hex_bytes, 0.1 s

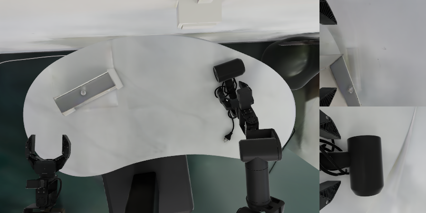R 288 1129 -99, -14 84 53, 97 0 26, 79. L -414 959 -248, 0 25 97, 100 4 -1, 108. Camera 1166, -1 99 -17, 100 1 0

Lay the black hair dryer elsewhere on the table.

8228077E87FA8057FB468800800800800800800000
